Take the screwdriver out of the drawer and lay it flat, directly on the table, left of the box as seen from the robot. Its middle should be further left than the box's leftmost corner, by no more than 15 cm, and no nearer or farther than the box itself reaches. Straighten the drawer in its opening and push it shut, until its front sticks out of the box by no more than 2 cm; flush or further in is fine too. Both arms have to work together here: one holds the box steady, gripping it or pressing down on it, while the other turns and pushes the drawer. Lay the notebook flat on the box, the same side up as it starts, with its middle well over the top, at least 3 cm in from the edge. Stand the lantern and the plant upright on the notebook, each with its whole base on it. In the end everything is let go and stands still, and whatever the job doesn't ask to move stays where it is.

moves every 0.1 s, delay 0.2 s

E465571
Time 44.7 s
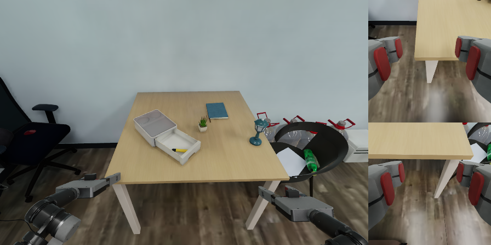C538 R610693365503566575600498498104e610631227 L405694384501567574600499499104e399629248 E498541

R501503497 E465571
R501503497 L499502499 E488524
R501502498
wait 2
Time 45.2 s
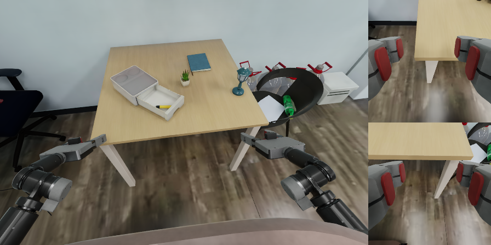C552 R588685376494566574599498510105e604623240 L382686371492567574599499511105e392621235 E493551

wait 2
R488500496497499503460 L512496502500504500500
R476500492494498506460 L523492503499508500500
R461498489492497510460e519498520 L538488504499512500500
R449497485489496513460e523496528 L549484505499515501500
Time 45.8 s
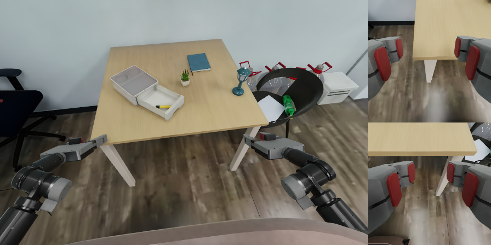C552 R585686374491569572599502511066e605623241 L385685371495568573600499507105e391621235 E493551

R446494482486494514479 L555482504499517501500
R444489482485494516485 L558480503499519500500
R445482482486495517500 L557479500498522500500
R447477480486495517506e511488534 L555479498498524501500
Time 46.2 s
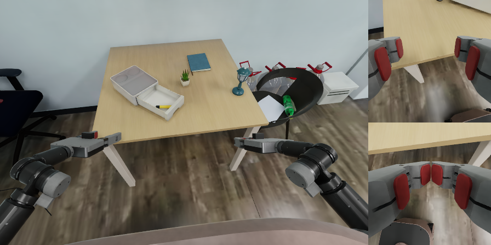C552 R562684366471578556596525515006e611621253 L407678373512569571599500483105e386618241 E493551

R450472480487496516500e509487532 L550479493499525501500
R454469480488496514500 L546480489498526501500
R455464479486495515505 L545479483498525501500
R456460480485495516500 L548476478499525500500
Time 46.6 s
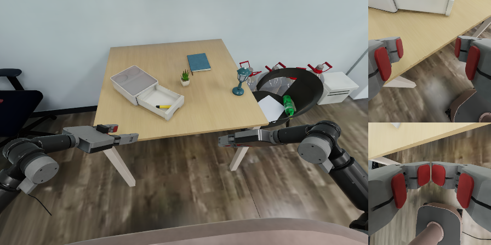C552 R536673355445576534583554513007e614616268 L434668369540572557582500443105e375609254 E493551

R460456483487496515500 L544476472498526501500
R463455483489496514500 L538475470498526501500
R465454483490496512500 L530475468498526501500
R466454483491497510500 L524476467498526501500
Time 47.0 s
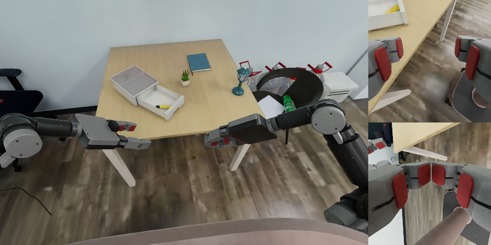C552 R520657347428568516569572506006e612611278 L452660358556573538557499418105e370598265 E493551

R474463487493498508500 L518474464498527500500
R481471490495498506500 L515472460498527500500
R490485495497499503500 L512470457498525500500
R497496500 L509470455498524501500
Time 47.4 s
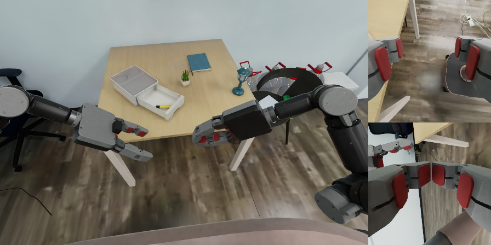C552 R507640340419558504558581499006e608607285 L461651340565576509518496402105e372584276 E493551

R500500500 L506476464498519501500
L504481473499514500500
L502490487500507500500
L501498498
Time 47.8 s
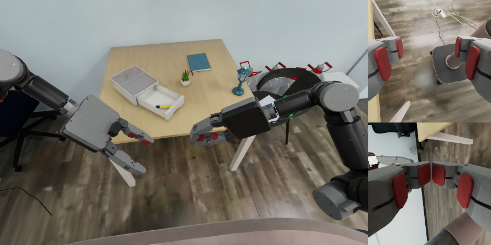C552 R506637339418557503557582498006e607606286 L464639321563576484483493402105e378574283 E493551

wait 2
B505499500
B510498500
B515497501
B517496501
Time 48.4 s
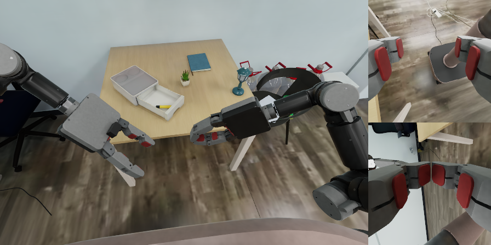C552 R506637340418557503557582498006e607606287 L464638320563576483481493402105e379572285 E493551

B518496501
B518496501
B518496500
B518496500
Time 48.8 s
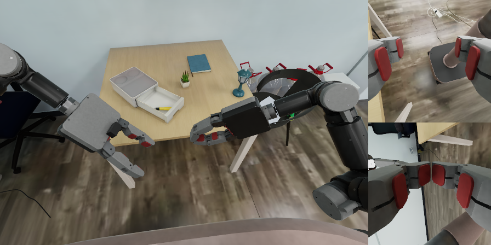C552 R509639341418557502557582498006e610608288 L467640322563576483481493402105e382574285 E493551

B518496501
B518496501
B518496501
B518496501
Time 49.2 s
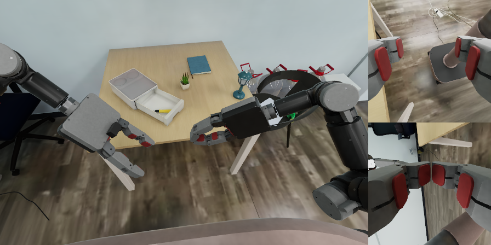C552 R508640340418557503557582498006e609609286 L467641321562576482480493402105e381575286 E493551

B518496501
B518496500
B518496500
B518496501
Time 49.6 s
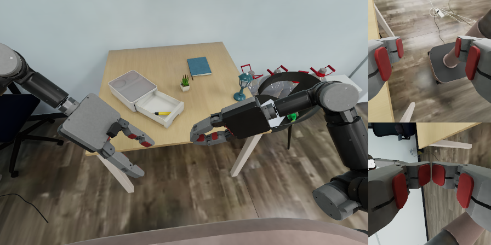C552 R504634343418557503557582498006e606603290 L463635324563576483481493402105e378569288 E493551

B518496501
B518495501
B518495501
B518495501
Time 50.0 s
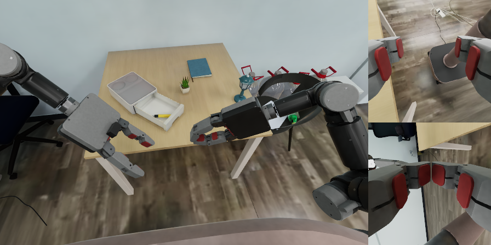C552 R507638339418557503557582498006e609607285 L466639320563576483481493402105e380573284 E493551

B518496501
B518496501
B518496501
B518496501
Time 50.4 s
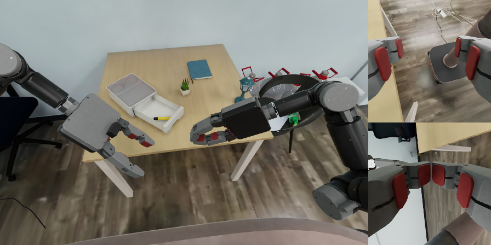C552 R500641340418557502557582499006e602610288 L459642320563576483482493402105e374577283 E493551

B518496501
B518496501
B518496501
B518496501
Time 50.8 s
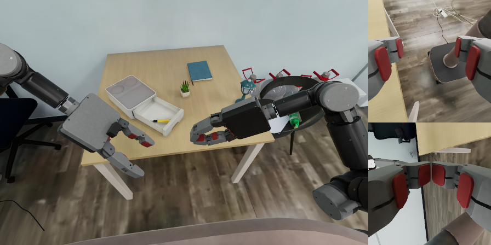C552 R506638339418557502557582499006e608607287 L465639320563576483482493402105e380574283 E493551

B518496501
B518496501
B518496501
B518496501
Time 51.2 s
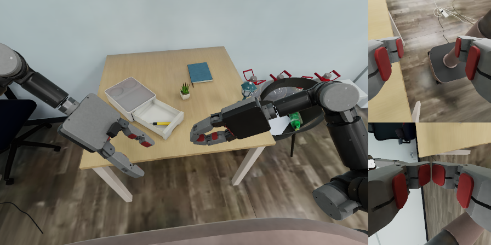C552 R507637341418557502557582499006e609606288 L466638322563576483482493402105e381572285 E493551

B518496500
B518495500
B518495501
B518495501
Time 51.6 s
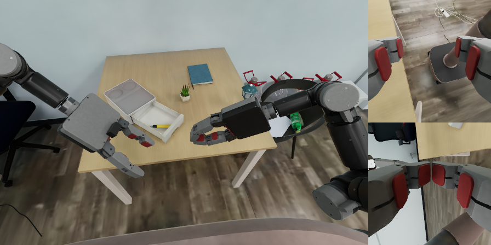C552 R506638339418557503557582498006e608607285 L465639320563576483481493402105e379574284 E493551

B518496501
B518496501
B518496501
B518496501
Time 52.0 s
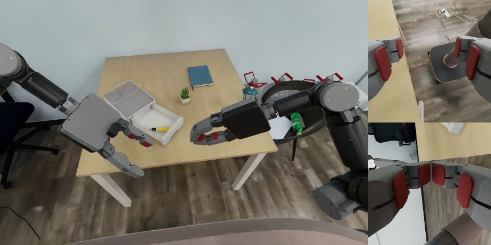C553 R507636338418557502557582499006e609605286 L466637319563576483482493402105e381572282 E493551

B518496501
B518496501
B518496501
B518496501
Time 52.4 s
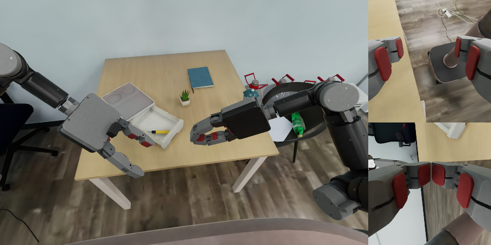C552 R508640339418557502557582499006e610609287 L467641320563576484482493402105e382575282 E493551

B518496501
B518496501
B518496501
B518496501
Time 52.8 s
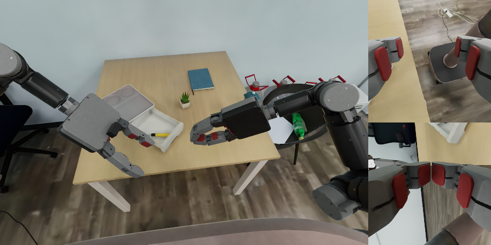C552 R509639340418557502557582498006e610608287 L467640320563576483481493402105e382574284 E493551

B518496501
B518496501
B518495500
B518495500
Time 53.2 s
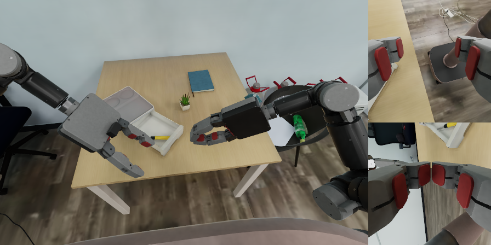C551 R504639337418557502557582499006e606608285 L463640318563576484482493402105e378574280 E493551

B518495501
B518496501
B518496501
B518496501
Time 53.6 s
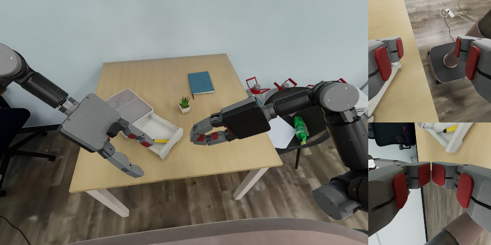C552 R507638342418557502557582498006e609607289 L466639323563576483481493402105e381574286 E493551

B518496501
B518496501
B518496501
B518496501
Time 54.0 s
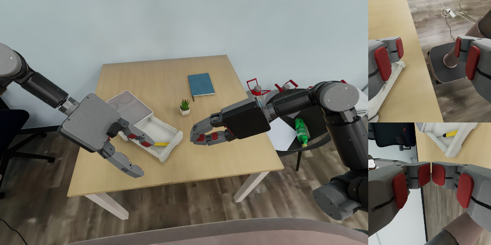C551 R507635343418557502557582499006e608604290 L465636324563576483482493402105e380570287 E493551

B518496501
B518496501
B518496501
B517496501
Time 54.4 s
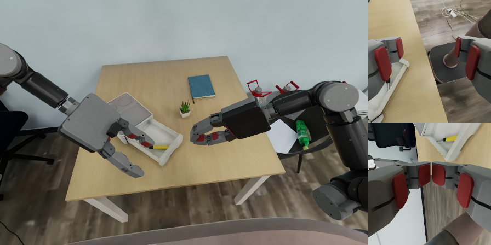C552 R506637342418557501557582499006e608606290 L465638322563576484482493402105e380573284 E493551

B517496501
B518496501
B518495500
B518495500
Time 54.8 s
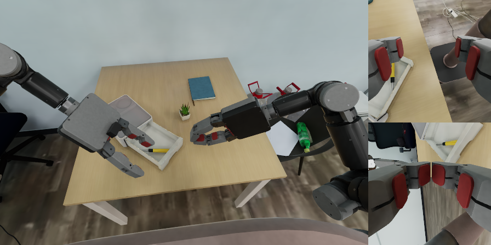C551 R508637340418557503557582498006e610606287 L467638321563576482481493402105e381572286 E493551

B518495501
B518496501
B518496501
B518496501
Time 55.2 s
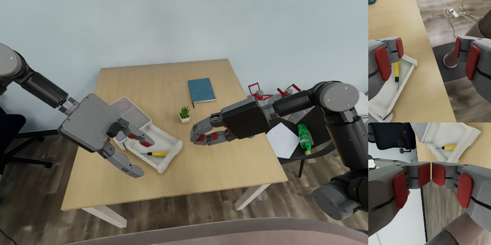C551 R506637341418557501557582499006e608606290 L465638322563576484482493402105e380572284 E493551

B518496501
B518496501
B518496501
B518496501
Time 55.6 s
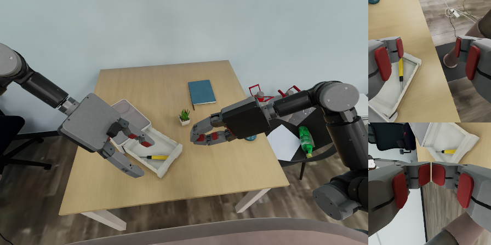C551 R509637338418557503557582498006e611605285 L468637319563576483481493402105e382572283 E493551

B518496501
B518496501
B518496501
B518496501
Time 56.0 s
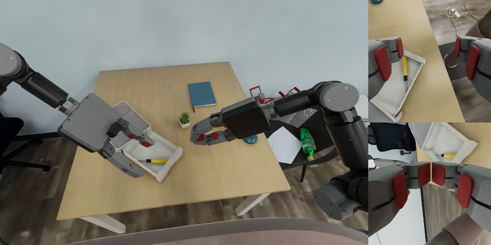C552 R506638340418557502557582498006e607607287 L464639321563576483482493402105e379574284 E493551

B518496501
B518496501
B518495501
B518495501
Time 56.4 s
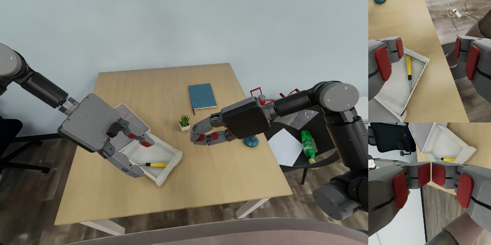C551 R507636340418557503557582498006e608605287 L465637321563576483481493402105e380572285 E493551

B518495501
B518496500
B518496501
B518496501
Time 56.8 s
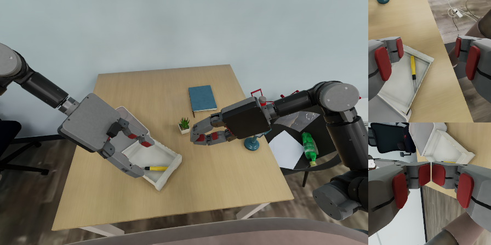C553 R507640340418557502557582499006e608609287 L466641320563576483482493402105e380575284 E493551

B518496501
B518496501
B518496501
B518496501
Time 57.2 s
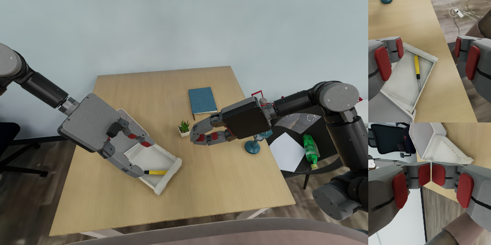C551 R502637340418557503557582498006e603606286 L460638321563576482481493402105e375572285 E493551

B518496501
B518496501
B518496501
B513497500
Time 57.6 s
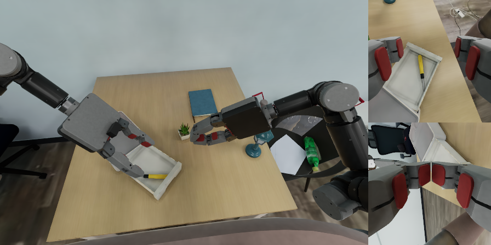C552 R504636340418557502557582499006e606605287 L463637320563576483482493402105e378571283 E493551

B508497500
hold
hold
hold
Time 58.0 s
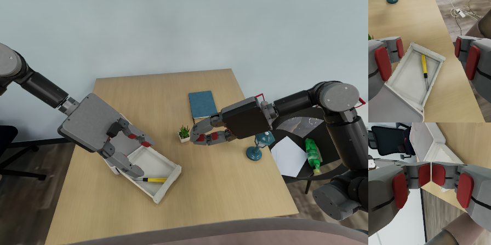C552 R506637338418557502557582499006e608607286 L465638319563576483482493402105e380573282 E493551

R501507500e501508499 L500507500e501506501
R501514500e501515499 L500514500e501513501
R500518500e500518499 L499517500e501517501
R499518500e500518499 L500517500e501517501
R500517500e500518499 L500518500e501517501
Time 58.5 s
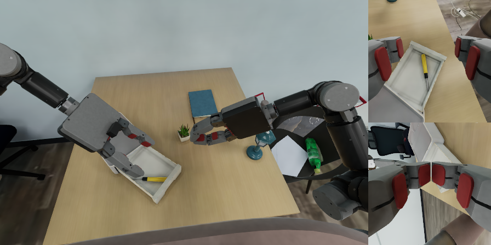C552 R506638341418557502557582498006e608607288 L465639321563576483482494402105e380573284 E493551

R500517500e500519499 L500518500e501517501
R500518500e500519499 L500517500e501517501
R500518500e501519499 L500518500e501517501
R500517500e501518499 L500518500e501517501
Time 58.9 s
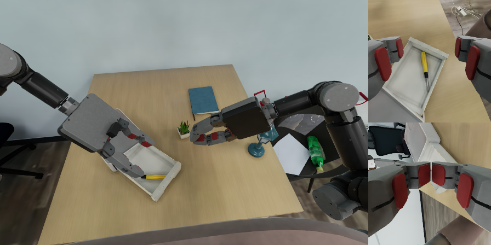C552 R510639336418557502557582498006e611608284 L468640317563576483482493402105e383575280 E493551

R500518500e500519499 L500518500e501517501
R500518500e500519499 L501517500e501517501
R500518500e501518499 L500518500e501517501
R500517500e501518499 L500518500e501517501
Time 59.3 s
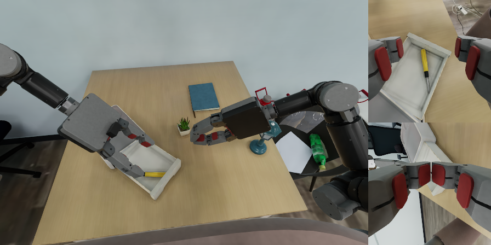C552 R509643336418557503557582498006e610612282 L467644317563576483481493402105e382578280 E493551

R500517500e500518499 L500518500e501517501
R500518500e500519499 L500517500e501517501
R500518500e501519499 L500517500e501517501
R500518500e501519499 L500518500e501517501
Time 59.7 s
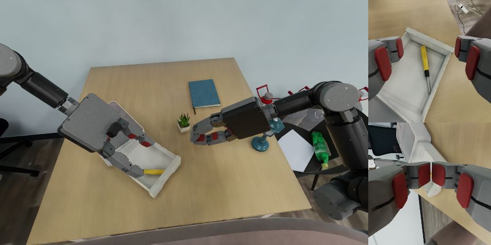C552 R507640341418557502557582499006e609609289 L465641321563576484482493402105e381575284 E493551

R500511500e500512499 L500512500e500511500
R500505500e500506499 L500506500e501505501
R500503500e501504499 L500503500e501502501
R500503500e501505500 L500503500e500503501
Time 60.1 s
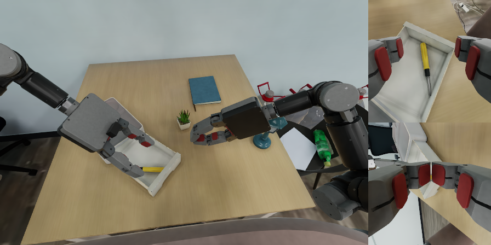C552 R506638338418557502557582498006e607607285 L464639319563576483481493402105e379574283 E493551

R500503500e500505500 L500503500e500503501
R500503500e501506500 L500502500e500503501
R500503500e501507501 L500502499e499504501
R500504501e500506500 L500504500e500504501
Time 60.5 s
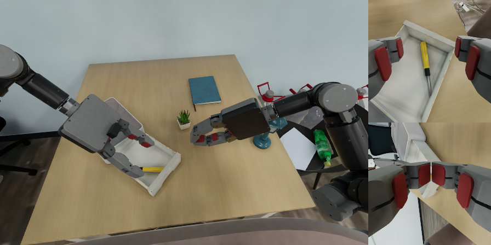C552 R506640338418557502557582498006e607608285 L464640319563576483481493402105e380574283 E493551

R500502500e500504500 L500503500e501502501
R500502500e501505500 L500503500e500502501
R500503500e501506500 L500503500e500503501
R500504500e501505499 L500503500e501503501
